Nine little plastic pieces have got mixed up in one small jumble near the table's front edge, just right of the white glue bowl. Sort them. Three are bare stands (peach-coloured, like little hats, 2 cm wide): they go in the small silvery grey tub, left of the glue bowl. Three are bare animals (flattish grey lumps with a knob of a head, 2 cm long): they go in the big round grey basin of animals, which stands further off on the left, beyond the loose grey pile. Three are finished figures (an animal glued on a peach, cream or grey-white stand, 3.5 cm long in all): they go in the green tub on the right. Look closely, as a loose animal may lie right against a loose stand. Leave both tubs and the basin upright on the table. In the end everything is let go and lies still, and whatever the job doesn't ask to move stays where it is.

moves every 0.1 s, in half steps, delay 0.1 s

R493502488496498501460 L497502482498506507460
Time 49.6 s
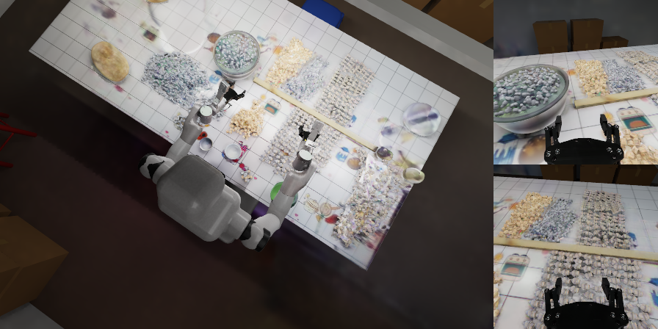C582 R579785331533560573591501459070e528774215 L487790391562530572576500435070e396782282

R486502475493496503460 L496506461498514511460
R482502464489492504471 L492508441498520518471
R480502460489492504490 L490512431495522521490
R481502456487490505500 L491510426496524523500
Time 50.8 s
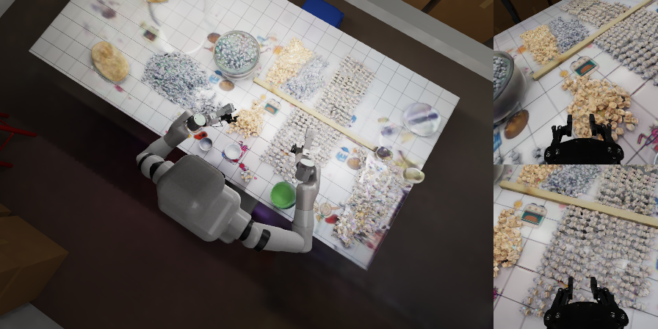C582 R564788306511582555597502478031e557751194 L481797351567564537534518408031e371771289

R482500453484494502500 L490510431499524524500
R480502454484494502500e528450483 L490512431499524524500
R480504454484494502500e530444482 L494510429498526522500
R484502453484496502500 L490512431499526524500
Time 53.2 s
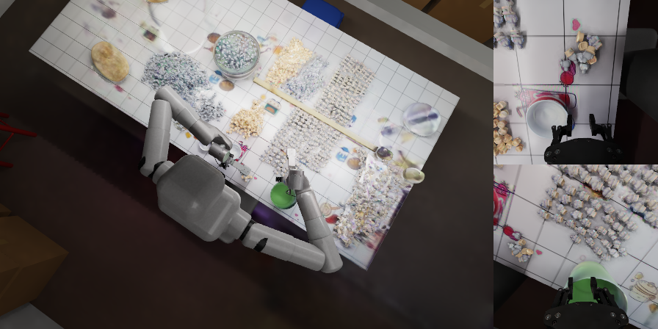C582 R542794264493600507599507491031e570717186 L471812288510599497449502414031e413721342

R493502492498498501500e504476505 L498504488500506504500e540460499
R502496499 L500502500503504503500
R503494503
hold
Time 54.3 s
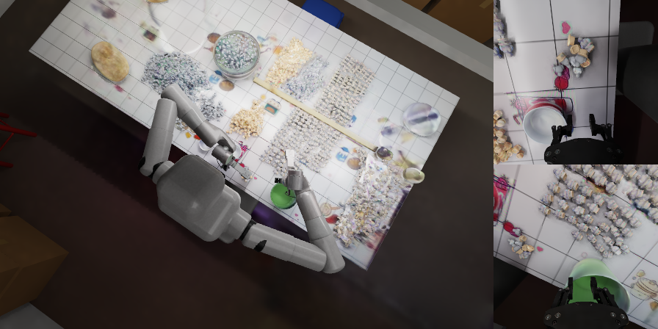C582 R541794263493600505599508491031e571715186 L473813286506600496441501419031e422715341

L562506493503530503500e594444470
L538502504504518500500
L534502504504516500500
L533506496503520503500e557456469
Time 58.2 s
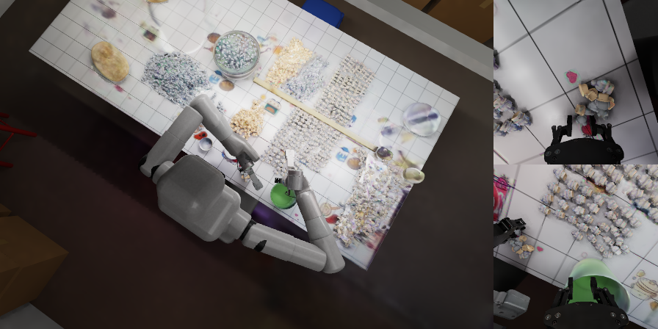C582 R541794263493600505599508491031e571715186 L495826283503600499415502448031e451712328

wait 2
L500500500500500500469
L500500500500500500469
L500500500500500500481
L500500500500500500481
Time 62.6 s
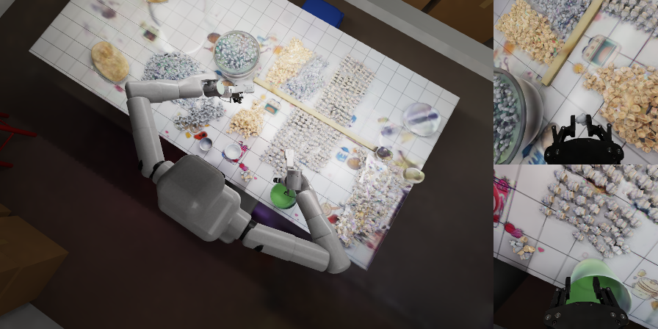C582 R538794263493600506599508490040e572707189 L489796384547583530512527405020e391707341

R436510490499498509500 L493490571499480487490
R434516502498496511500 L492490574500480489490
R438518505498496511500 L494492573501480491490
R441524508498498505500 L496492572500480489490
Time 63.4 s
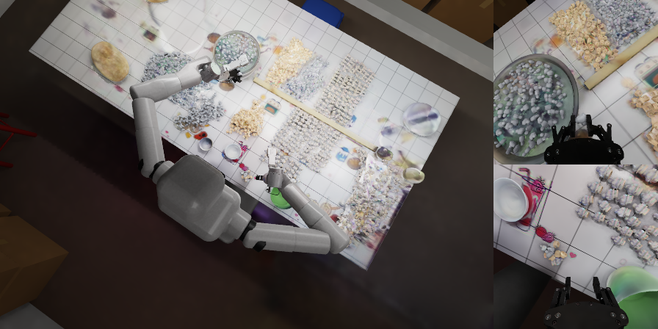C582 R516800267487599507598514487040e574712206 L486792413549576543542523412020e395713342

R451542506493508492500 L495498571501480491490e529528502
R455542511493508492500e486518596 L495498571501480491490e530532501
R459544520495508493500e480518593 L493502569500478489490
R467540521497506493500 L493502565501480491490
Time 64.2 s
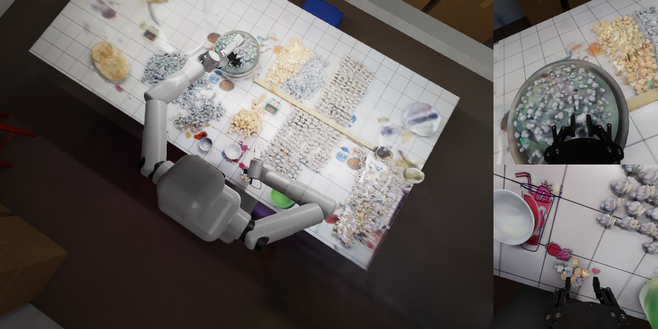C582 R500813275495600503597506475040e569722234 L484792438545569557565518426020e407721342

R494520507 L501514523501492497490
R496516506 L500512517501494497490
R500514506 L501510513501494497490
R502514506500500496500 L501510513499494498490
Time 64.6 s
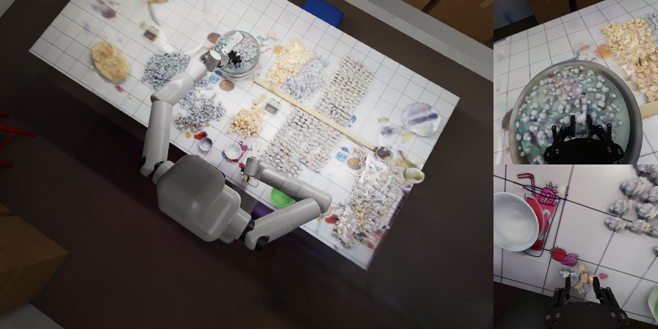C582 R498816276495600502596505474040e566725238 L484794442543568559569518429020e411723342

R502512506 L501510513499494498490
R501512504499500496500 L501508513
R503512503 L499508509501496497490
R507510502 L500504504
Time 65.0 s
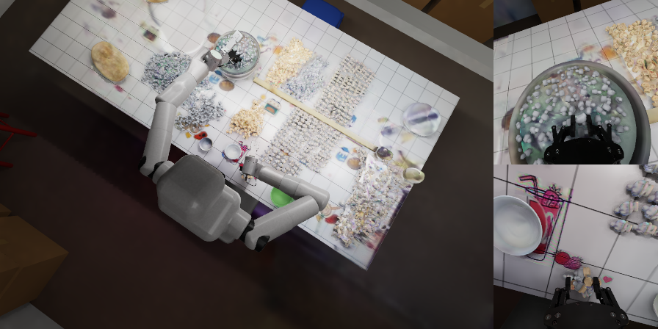C582 R496817278496600502596504473040e565726240 L483795444542567561571517432020e415725341

R510506498 L502504499
R512504498
R512504498
R512504498
R512504498
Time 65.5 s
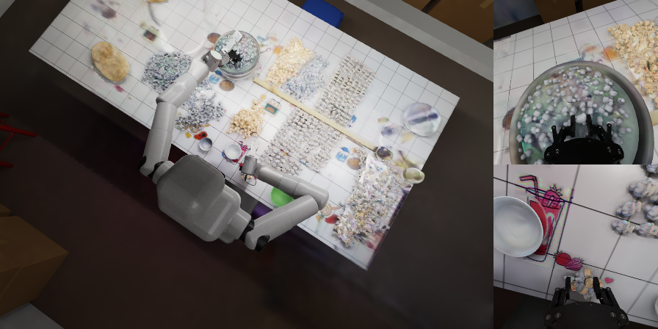C582 R496818278496600502596504473040e565726241 L483796445542567562572517433020e416726341

R508502499
R506502500
hold
hold
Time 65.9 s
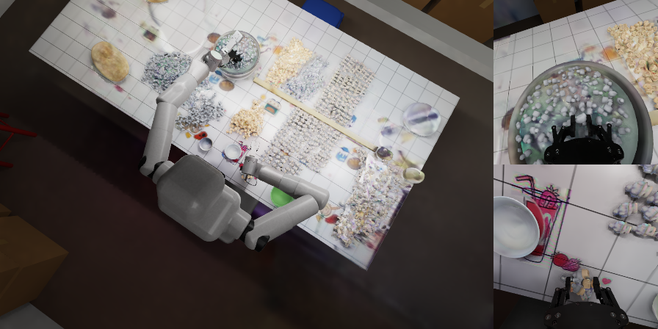C582 R497818278497600502596503473040e565725241 L483796445542567562572517433020e416726341

hold
hold
R500506500 L500500500500500500516
R501512502 L500500500500500500516
R501514502 L500500500500500500513
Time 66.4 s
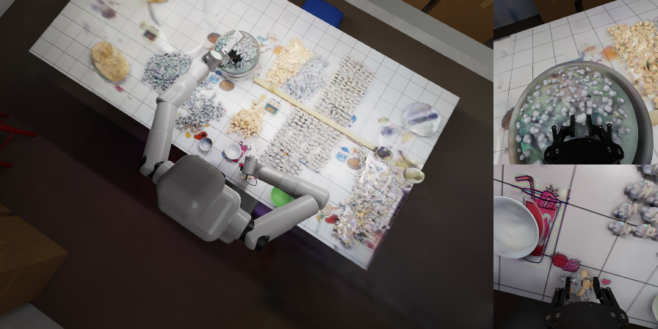C582 R498819278497600502596503473040e565725241 L483796445542567562572517433026e416726341

R497514499
R497516499
R497514499
R497514499
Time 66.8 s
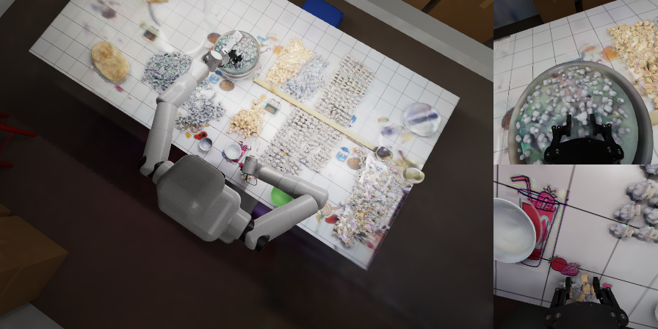C582 R498821279498600502596503473040e564726242 L483796445542567562572517433033e416726341

R497516497
R497514497
R497514497
R497516499e496520495
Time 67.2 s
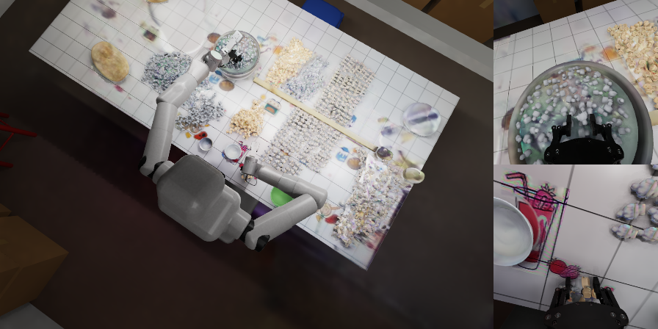C582 R498824279498600502596503473040e564728242 L483796445542567562572517433033e416726341

R497512499e496518495
R497504497
hold
hold
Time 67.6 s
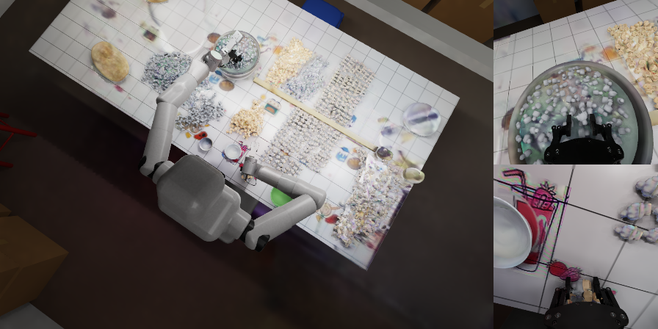C582 R497825278498600502596503474040e563730241 L483796445542567562572517433033e416726341

hold
R500500500500502500460
R500500500500502500460
R500500500500500500469
R500500500500500500469
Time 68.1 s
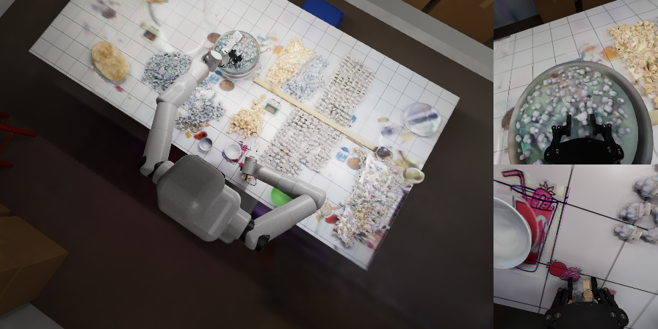C582 R497825278498600502596503473032e564729241 L483796445542567562572517433033e414725341

R500500500500500500469
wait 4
R505472496 L502476471497506503487
R509444495 L506452444495512504487
R525434492505498502490 L510458432497516503491
R539440485508496505490 L513484428498516505500
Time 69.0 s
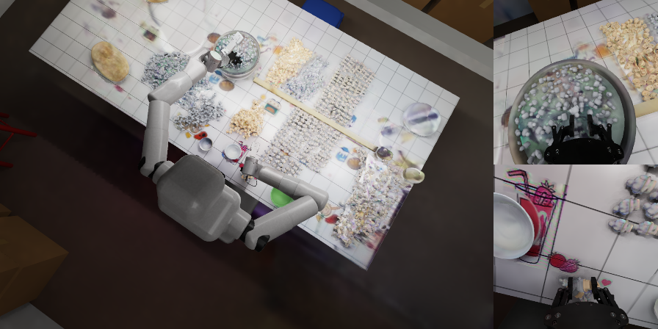C582 R498819277497600501596503473032e566727238 L484792438543569558568517429022e407722342

R548446479508496505490 L512504427497518508500
R553448482508496505490 L509504430497518510500
R557450482508494505490 L507506429497516510500
R560454483508496503490 L509506430497516508500
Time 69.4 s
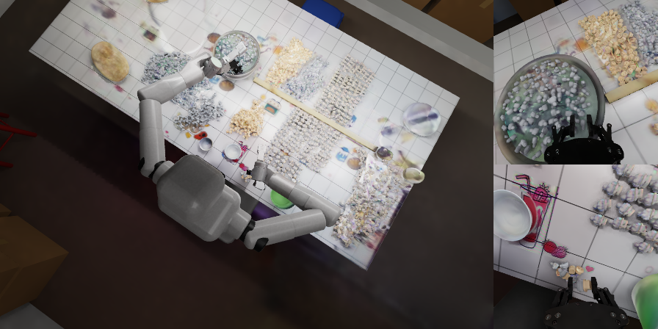C582 R506808272492599506597509478032e572718224 L486792423546573551559519421022e398718342

R561456485506496504490 L507506429497516508500
R563456486506496504490 L505506429497516510500e473502496
R566458487505498502490 L507506431497516510500e476506494
R564464477501502504490 L510508427497514508500
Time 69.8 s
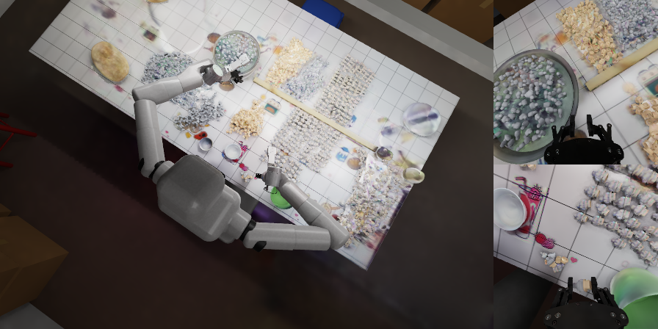C582 R518800268488599509598514483032e574711206 L488793409546577544548520415022e393717342

R562470467500506504490 L507512424499514509500
R559476464499506503490 L506510427499516509500
R554484457496508501490 L507512429497516510500
R551490450496512501490 L507508431497516510500
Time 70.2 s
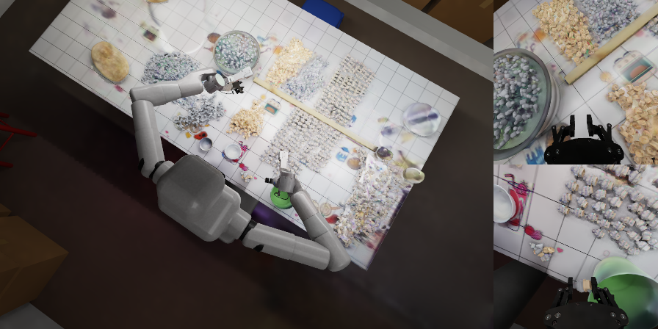C582 R529795261485599508597516481032e572707189 L489796394546580539538522410022e390717341

R548494447495512504490 L507508431499516509500
R548506447496512500490 L505508429499516509500
R550518451495514493490 L506510427498516511500
R540524448496514495490 L507508431500516511500
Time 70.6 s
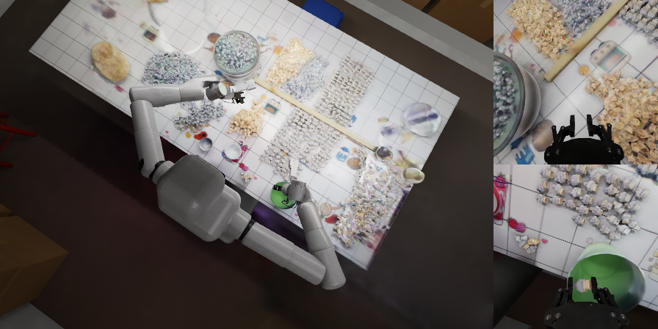C582 R539795251486599506595515474032e567706176 L491798380544584532527522406022e390717341

R524540463496506495490 L510508427499516509500e504510500
R515556477497498493490 L510510425497516510500e504510500
R505560485497494493490 L510512425497516510500
R500554489 L510510425499518509500
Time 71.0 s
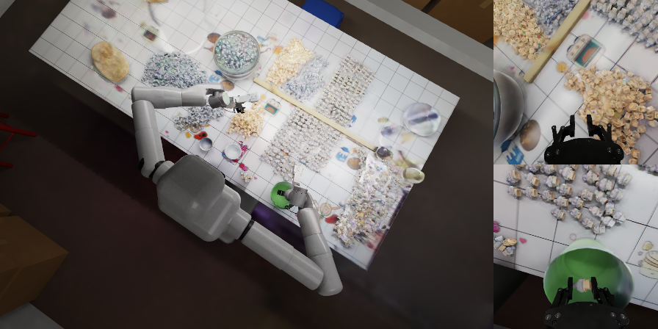C582 R545803246492600505595509471032e564706172 L492800367541587527515523404022e391718341

R497548493 L509512424497518510500
R499542496 L506512427497516510500
R497536497 L507512429497516510500
R499532496500498500490 L507512424497518510500
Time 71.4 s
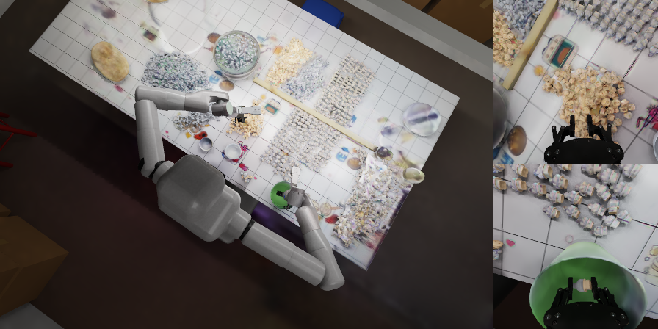C582 R545812245493600505596508472032e567707176 L494802352538590522503522403022e394718342

R499530496 L508512426497518510500
R497526497 L508512426498518511500e536486505
R497522497 L507512424498518511500e543482505
R499520498 L507508431501518508500
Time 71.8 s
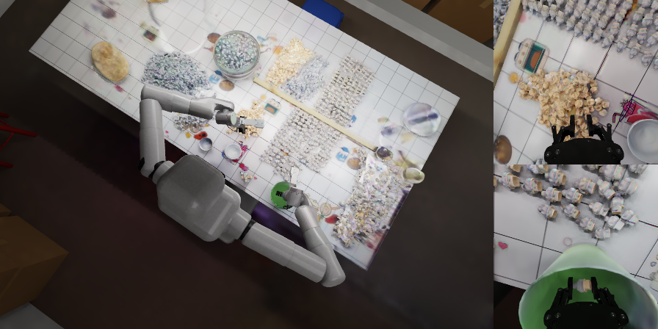C582 R545817245493600505596508473032e568708178 L496805336533593514488519403022e401718343

R499514498 L507508431499518509500
R499506498 L505512425498518511500
L506512427498518511500e556478500
L508512426497520510500e559470498
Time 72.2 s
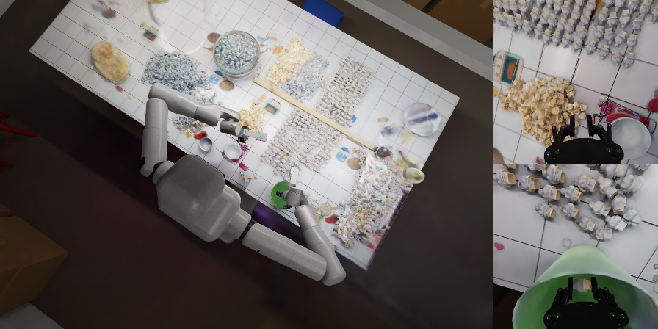C582 R545819245493600505596508473032e568708179 L497806323529595510477517404022e409717343

L509508434501520508500
L506508433499518509500
L507510429500518511500e564478488
L508512426500518511500e573472484
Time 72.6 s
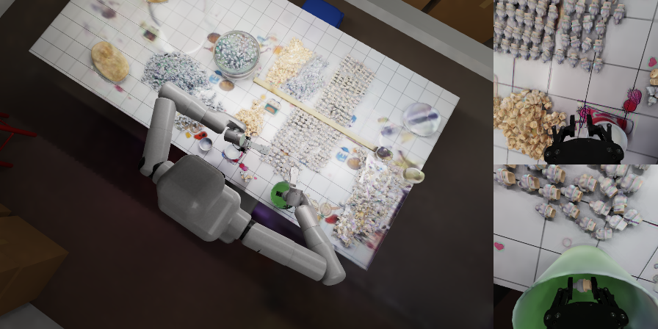C582 R545819245493600505596508473032e568708179 L498809309524597505465514407022e420714342

L510508436501518508500
L508508437499518509500
L506510433499518509500e569480473
L507512429499518509500e573474467
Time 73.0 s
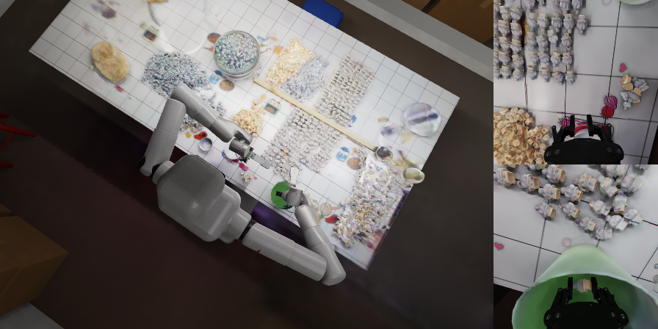C582 R545819244493600505596508473032e568708179 L500811295518598501453510412022e433711338

L508514437502518510500
L508516437500516511500
L505516440499514509500
L504510460500508506500e540494471
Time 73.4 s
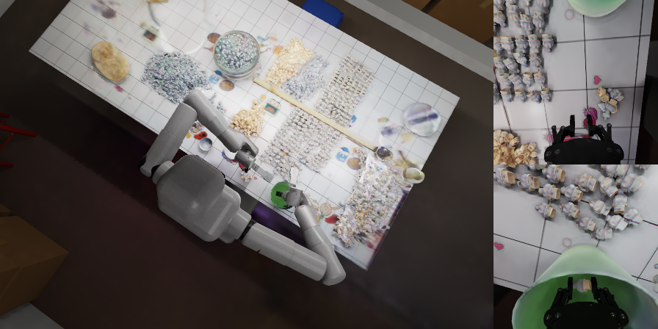C582 R545819244493600505596508473032e568708179 L501813282511599499443506418022e446710331

L503512469500506506500e537492473
L504514477502508506500
L503514475502508506500
L500514478501506504500
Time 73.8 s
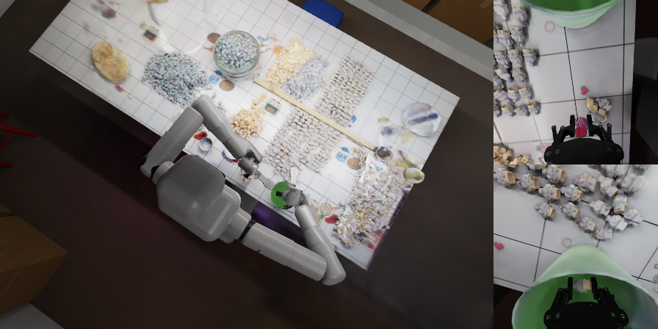C582 R545819245493600505596508473032e568708179 L502816275507600499438503421022e453710326

L499512481501504504500
L499510486
L499508487501504504500
L498508490
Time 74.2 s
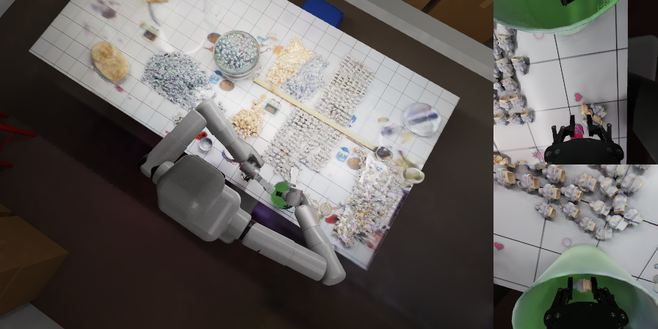C582 R545819245493600505596508473032e568708179 L502818271505600499436502423022e457712323

L500508489500504504500
L499508492
L500504496
hold
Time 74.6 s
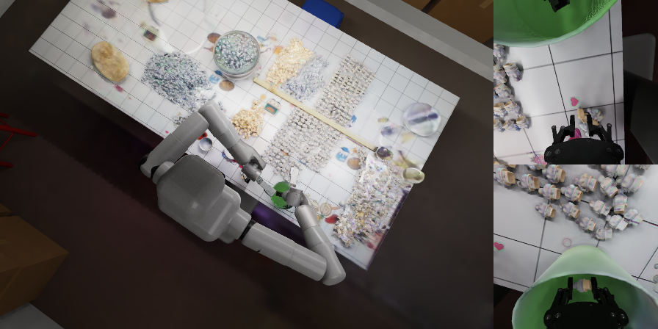C582 R545819245493600505596508473032e568708179 L503819268503600498435501424022e458713321

hold
L499502503
L497502503
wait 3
R500500500500500500514 L500506500
R500500500500500500510 L500512500
R500500500500500500508 L502510499
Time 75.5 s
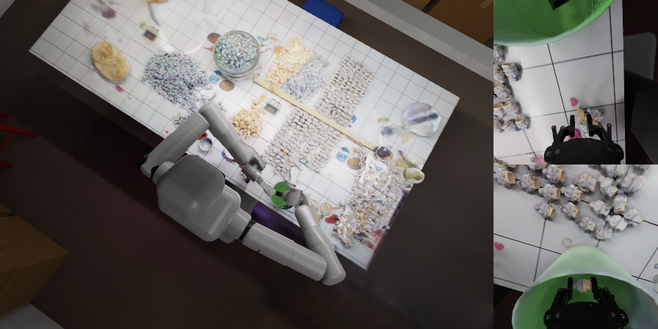C582 R545819245493600505596508473036e568708179 L502820269502600499434501425022e459713321

L501510497
L504514499
L501512497
L501510497
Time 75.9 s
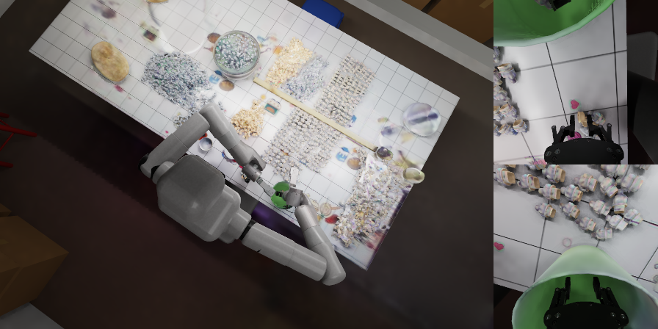C582 R545819245493600505596508473040e568708179 L502822269502600499434501425022e459715321

L501510497
L502508499
hold
L500500500
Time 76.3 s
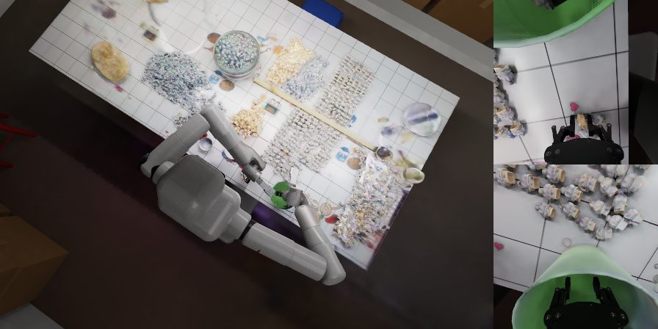C582 R545819245493600505596508473040e568708179 L502823268502600499434501425021e459716321

hold
L500498500
hold
L500498500500500500479
L500498500500500500479
L500500500500500500488
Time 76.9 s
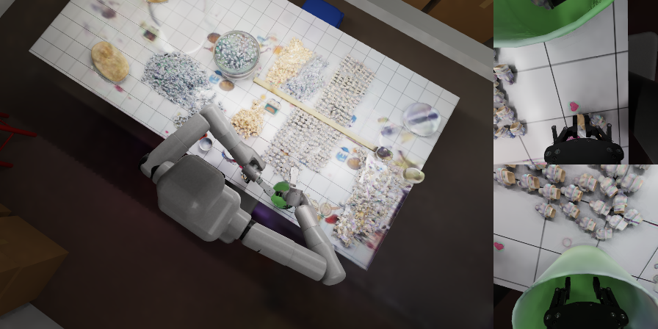C582 R545819245493600505596508473040e568708179 L502823268502600499434501425011e459716321

L500500500500500500491
L500498500500500500491
L500498500500500500491
L503500501
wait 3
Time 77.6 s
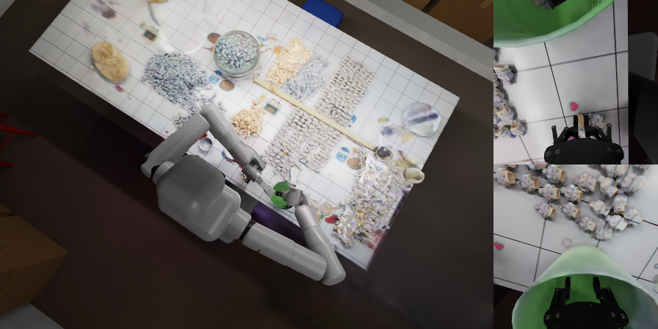C582 R545819245493600505596508473040e568708179 L502823268502600499434501425010e458716321

hold
L496474501
L493450505
R498472501500496500500 L478446519497502497491
R497444499500492500500 L461454532496504495491
R500428506502494499500 L448470542
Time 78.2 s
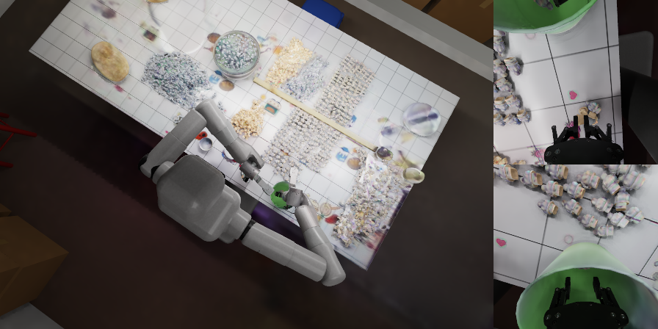C582 R544816244492600503596508475040e568708178 L499815271503600498434500425010e455711325

R500428506502496499500 L446482543497504499491e449456535
R497428510501502502500 L440494545e450456530
R494430513502510506500 L440496551500502500491
R484440525504508509500 L439498547
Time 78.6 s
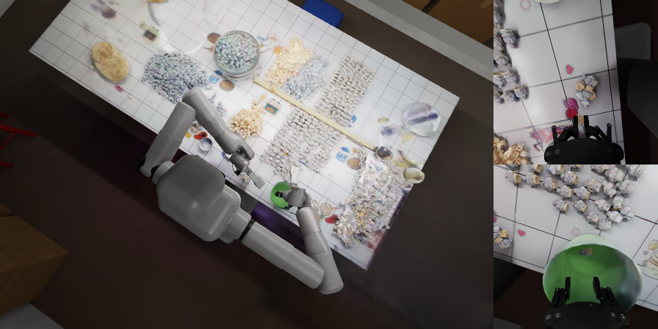C582 R542802244490599502596511475040e565706173 L488812279504600496432500427010e444703332

R474450534502502512500 L438496545497500499491
R465468542502486506500 L438498544e436464523
R461484548501472497500 L436498546e434466519
R448494548500466496500 L436496546
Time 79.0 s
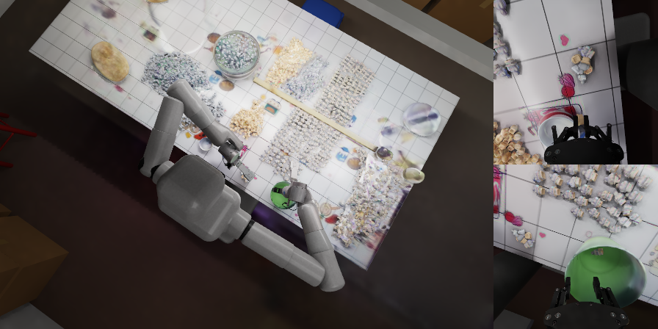C582 R536794250484599502596516477040e567706177 L477812288505600495431500427010e432698337

R443498548500464496500 L438496544497498499491
R441508540501468497500 L438498544
R441514536503474497500 L436498544e405500515
R441524525500480496500 L437496542500496500491e399510511
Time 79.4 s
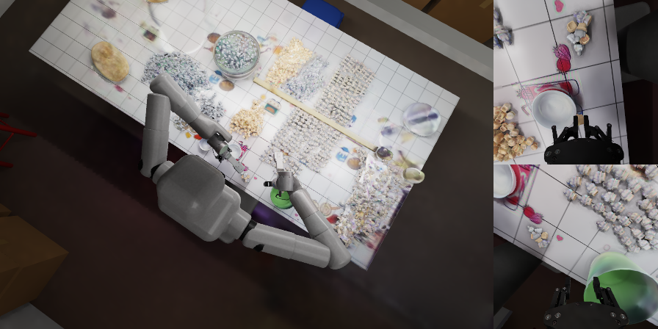C582 R526795259487599500599513498040e573707195 L465811298506600494431500428010e417693340

R438530518500482496500 L437498537500494500491
R439538509500484496500 L435498538500494500491
R441542502502486495500 L437498542e399504490
R442546499502488493500e493522582 L437498542503494501491e394516486
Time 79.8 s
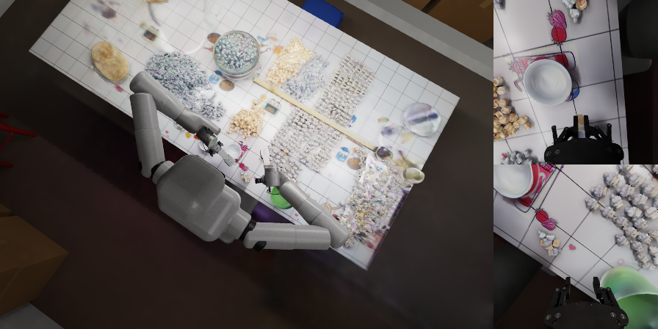C582 R515801263491600501599509509040e575711211 L453811306506600495432501427010e400693340

R443548496502488493500e488522584 L440500538503490501491
R467528498500492496500 L462500519500494500491
R470526499499494498500 L470510518e446522487
R472530506501494497500 L469516519500498500491e440536485
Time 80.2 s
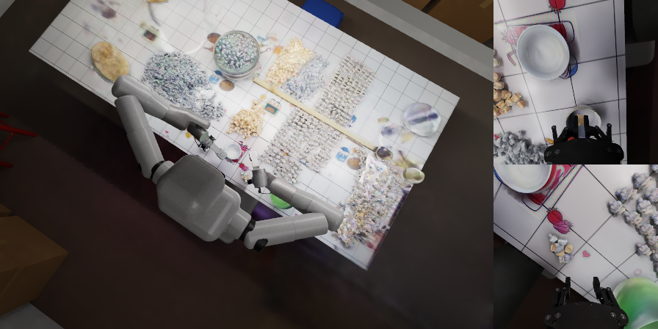C582 R507809263495600502599505514040e573715224 L443811313506600498434502425010e384694338

R468532502501494497500 L466520517499494503491
R482518498 L482512509
R484514498497496499500e491498531 L487516505e473528491
R486516503e488494537 L488520502e471536492
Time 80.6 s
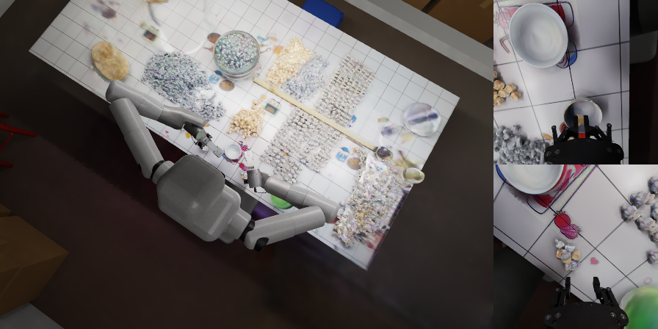C582 R502814264496600502598503517040e571719230 L438814317505600498435502424010e377699336

R488514507501496497500 L489522500497500499491
R490510506 L492518501
R490510502500496500500 L490516502
R492512501 L492516501e479530491
